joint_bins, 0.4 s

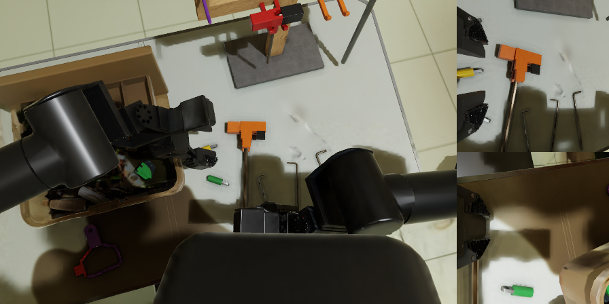R joints -30 -49 72 -144 -57 68 -23, 167 -10 -10, 13 49 -86, 97 -26 0, 0. L joints -72 49 -89 -122 43 48 -29, 355 18 63, 0 -54 -84, -100 6 -4, 46. Camera 156 24 780, 23 -5 -97, -23 -97 0

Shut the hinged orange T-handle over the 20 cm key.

127 128 129 128 127 127 127 0 124 108 120 153 115 120 110 143
